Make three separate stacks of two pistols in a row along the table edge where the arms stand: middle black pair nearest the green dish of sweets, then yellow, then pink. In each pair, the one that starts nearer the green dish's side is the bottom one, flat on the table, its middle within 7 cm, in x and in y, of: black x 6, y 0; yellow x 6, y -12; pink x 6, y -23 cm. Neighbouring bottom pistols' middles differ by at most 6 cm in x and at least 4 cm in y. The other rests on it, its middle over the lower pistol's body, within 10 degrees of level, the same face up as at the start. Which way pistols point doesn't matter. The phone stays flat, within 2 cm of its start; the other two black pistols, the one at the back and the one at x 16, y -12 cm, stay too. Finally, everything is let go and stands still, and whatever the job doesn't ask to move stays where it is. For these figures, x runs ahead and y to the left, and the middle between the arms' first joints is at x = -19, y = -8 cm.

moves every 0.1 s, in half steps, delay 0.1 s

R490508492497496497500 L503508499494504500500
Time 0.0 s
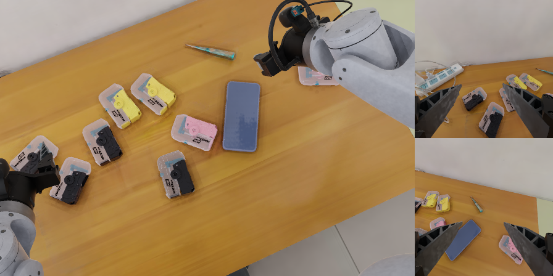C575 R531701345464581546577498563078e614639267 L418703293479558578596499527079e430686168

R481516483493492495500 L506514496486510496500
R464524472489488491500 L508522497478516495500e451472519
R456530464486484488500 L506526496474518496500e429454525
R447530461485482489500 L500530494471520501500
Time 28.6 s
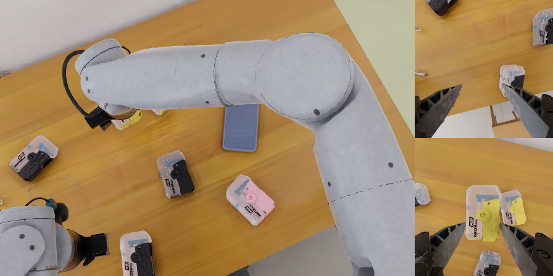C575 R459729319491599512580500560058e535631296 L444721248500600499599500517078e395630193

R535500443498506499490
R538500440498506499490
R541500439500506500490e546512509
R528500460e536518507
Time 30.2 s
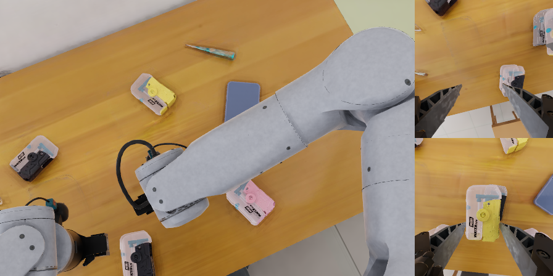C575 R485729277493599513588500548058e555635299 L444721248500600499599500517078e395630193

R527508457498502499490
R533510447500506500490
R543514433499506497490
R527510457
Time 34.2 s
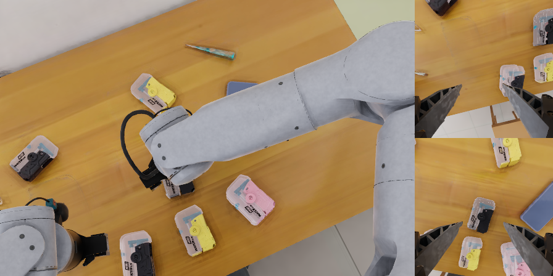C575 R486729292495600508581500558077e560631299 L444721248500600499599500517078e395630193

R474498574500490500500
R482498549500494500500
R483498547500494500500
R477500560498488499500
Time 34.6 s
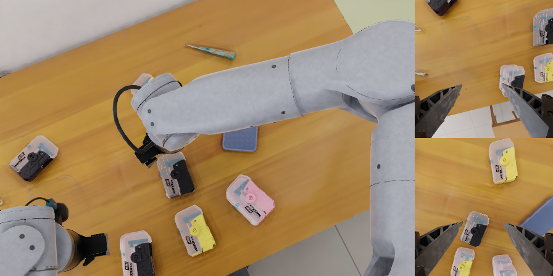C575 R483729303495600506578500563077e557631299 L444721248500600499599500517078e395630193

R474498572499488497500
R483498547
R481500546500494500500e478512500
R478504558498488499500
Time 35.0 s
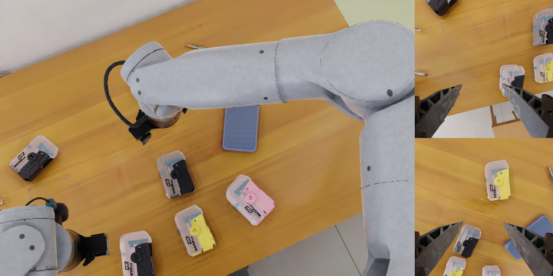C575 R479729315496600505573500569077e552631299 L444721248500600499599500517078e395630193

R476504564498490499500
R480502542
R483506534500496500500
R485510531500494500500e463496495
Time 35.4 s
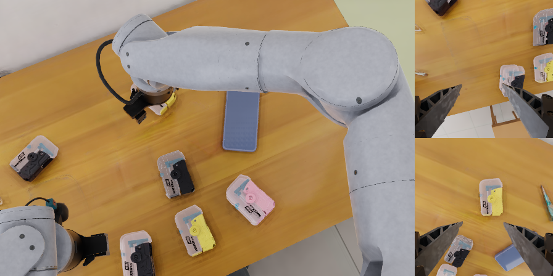C575 R476729325496600504568500573077e546634299 L444721248500600499599500517078e395630193

R488512528498494499500e461492495
R493506527502494496500
R491504522
R492506514500496500500
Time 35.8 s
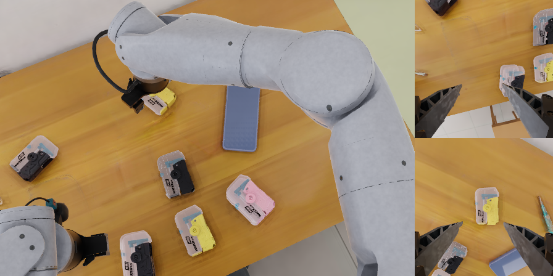C575 R474731331497600503566500575077e540634298 L444721248500600499599500517078e395630193

R494508510e474488496
R494506510e470482494
R495500517503496497500
R493500517
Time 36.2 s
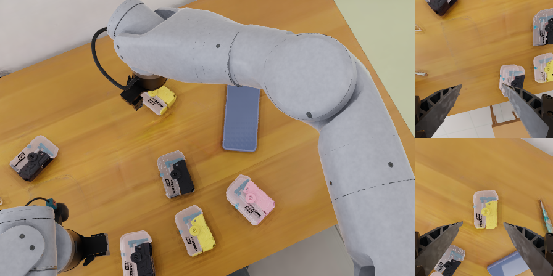C575 R473732333497600502564501577077e536633297 L444721248500600499599500517078e395630193

R494502508
R499504502e486492496
Re488490497
R498498504
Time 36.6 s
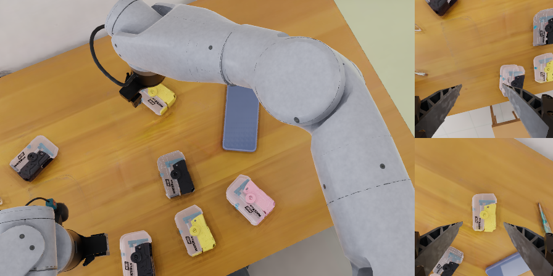C575 R473733335497600502564500577077e533633296 L444721248500600499599500517078e395630193

R496498500
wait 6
R497518501
R497536501
R500552500500502500500
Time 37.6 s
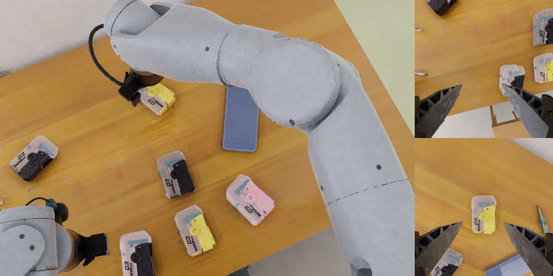C575 R472734335497600503563500577077e532633295 L444721248500600499599500517078e395630193

R501558498
R503546499e471524486
R501534498e473514487
R502514505502500496460
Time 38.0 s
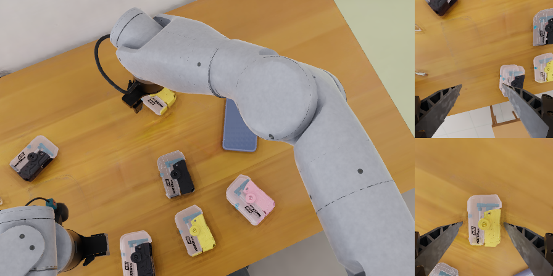C575 R472744335496600502564501576077e528639293 L444721248500600499599500517078e395630193

R499506502501500498460
R503502499500500500460
R503502497500500500460
R503502499498500499460
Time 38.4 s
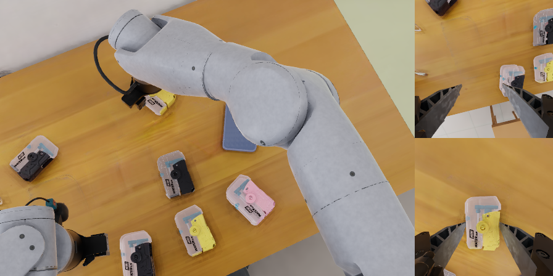C575 R471745336497600503564500577058e526640292 L444721248500600499599500517078e395630193

R503502499498500499460
R503488499
R503472499
R503448499
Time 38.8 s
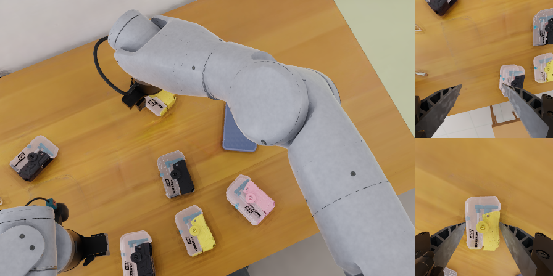C575 R472744335497600502564500577058e527638293 L444721248500600499599500517078e395630193

R505432498
R510432480
R515438465e528416510
R510464476e514442504
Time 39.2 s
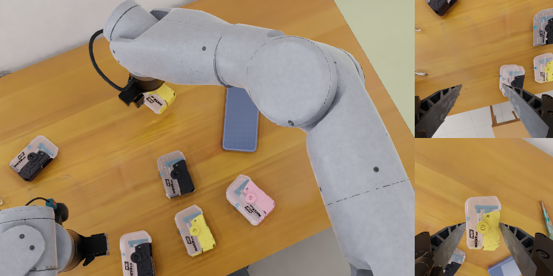C575 R472732331497600502565501576058e532628295 L444721248500600499599500517078e395630193

R510482502
R505498504
R503500503
R503500503
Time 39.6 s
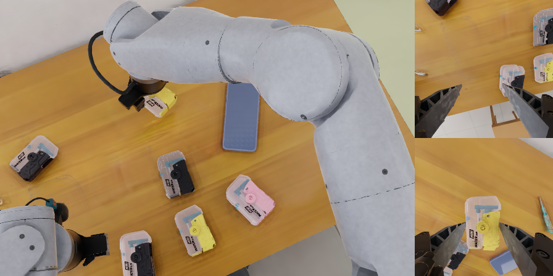C575 R473729329497600502564500577058e533621296 L444721248500600499599500517078e395630193

R503500503
R503500503
R504500502
R504500502
R503500503
R503500503
R503500503
R504500502
R504500502
R503500503
R503500503
R503500503
R504500502
R504500502
R503500503
R503500503
R503500503
R504500502
hold
R503500503
R503500503
R503500503
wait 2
R511500479500506500490
R519498454500510500490
R524496436500510500490
R523494434500510500490
R525494430498512499490
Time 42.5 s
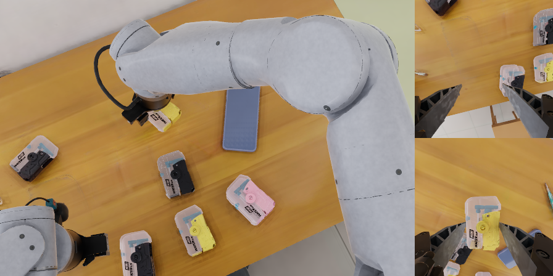C575 R476729320497600503569500572058e537617296 L444721248500600499599500517078e395630193

R519496456500508500490
R519496456500506500490
R521494444500510500490
R523494429498512499490e536502507
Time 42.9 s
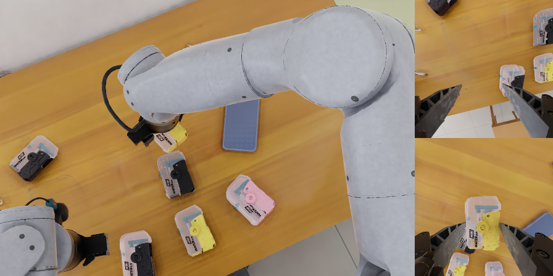C575 R480728309497600503574500567058e541613296 L444721248500600499599500517078e395630193

R516496457500506500490e535514510
R512498451497508501490
R518498440500512500490
R523496425498510499490e532516507
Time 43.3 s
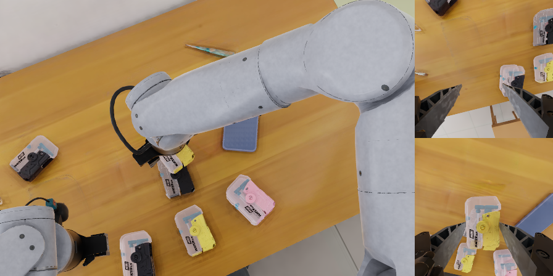C575 R484728298498600504579499561058e546613297 L444721248500600499599500517078e395630193

R515494454497506501490e534526508
R513498449497508503490
R518498440500512500490
R522496422498510499490e526532506
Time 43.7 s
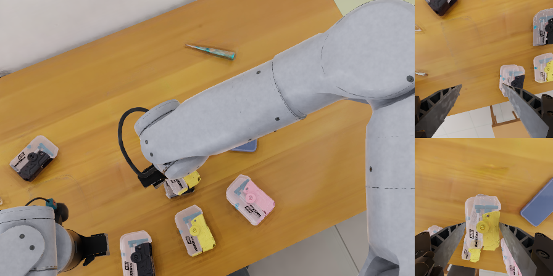C575 R487727287498600504583500555058e551616298 L444721248500600499599500517078e395630193

R513496453497506501490e530540506
R513502447495508502490
R518504440500512500490
R522504427498510499490e512544503
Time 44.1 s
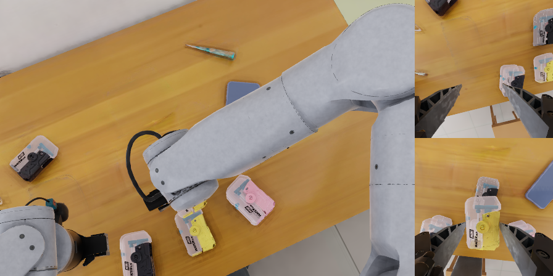C575 R491726277498600504587500549058e554621299 L444721248500600499599500517078e395630193

R521514429498510499490e512562503
R520528426496512500490
R515522448497506501490
R509528469e503544497
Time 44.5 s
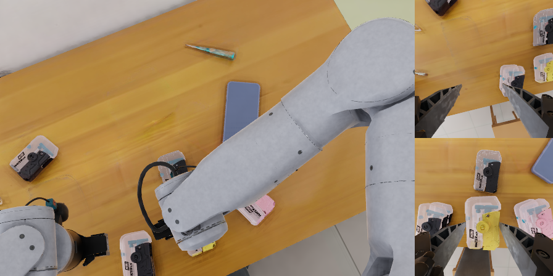C575 R495730264498600504591500542058e555630299 L444721248500600499599500517078e395630193

R506540481e504552495
R507540483
R503530493
R498516499498502499514
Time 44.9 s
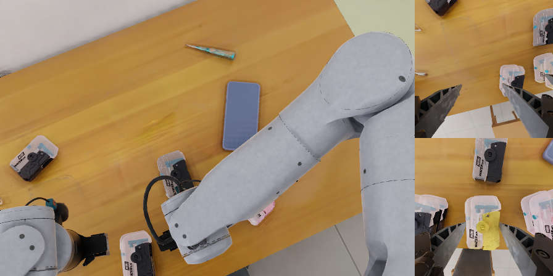C575 R496736261498600504591500542058e555637299 L444721248500600499599500517078e395630193

R500506500498500499512
R500500500500500500510
hold
hold
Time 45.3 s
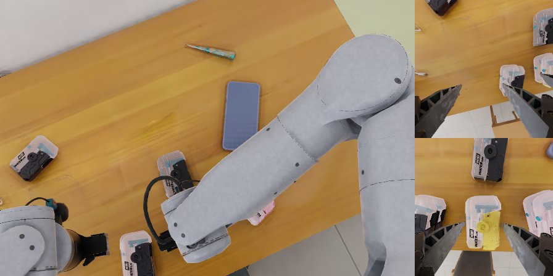C575 R496737261498600503591500542068e555638299 L444721248500600499599500517078e395630193

hold
R500484500
R500470500
R497448501e521490502
R497436501e525486502
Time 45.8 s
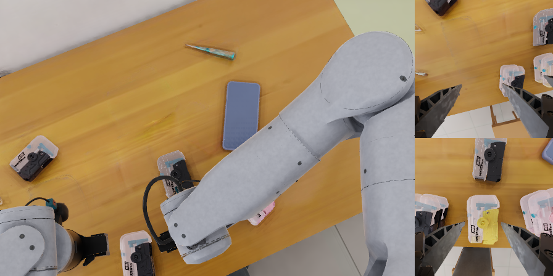C575 R496733260499600504591499542068e555636299 L444721248500600499599500517078e395630193

R496436500499500502510
R497442503499500502510
R497466503499500502506
R498488504
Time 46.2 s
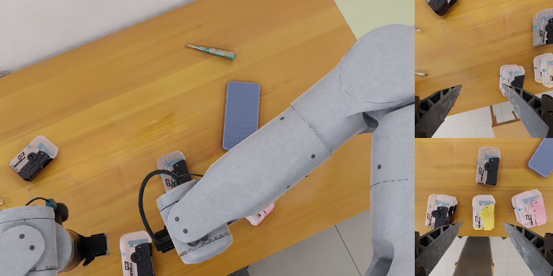C575 R496722260499600503591500542077e559633299 L444721248500600499599500517078e395630193

hold
hold
hold
hold
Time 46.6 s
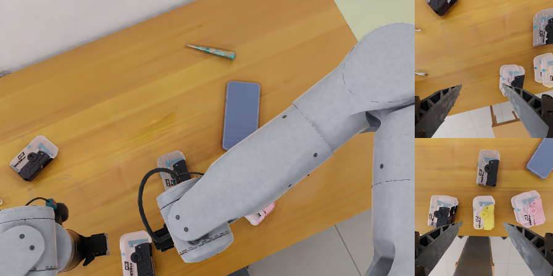C575 R496721260498600503591500542077e559632299 L444721248500600499599500517078e395630193

hold
hold
hold
hold
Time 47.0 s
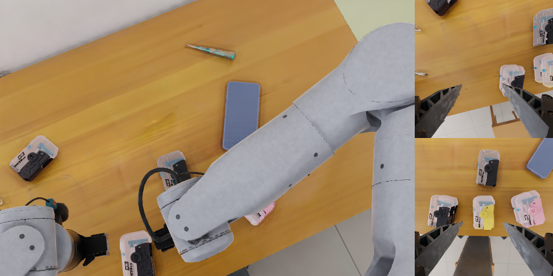C575 R496721260498600503591500542077e560632299 L444721248500600499599500517078e395630193

hold
hold
hold
hold
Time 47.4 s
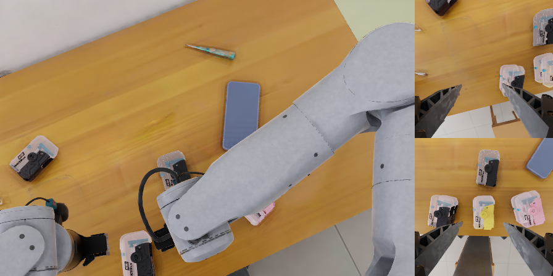C575 R496721260498600503591500542077e560632299 L444721248500600499599500517078e395630193

hold
hold
hold
hold
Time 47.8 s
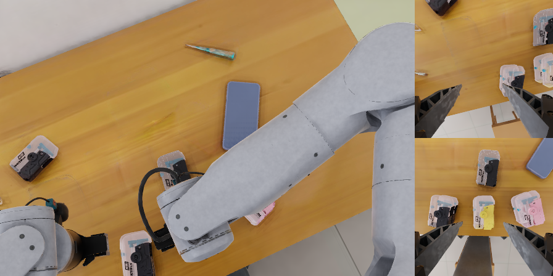C575 R496721260498600503591500542077e560632299 L444721248500600499599500517078e395630193

done
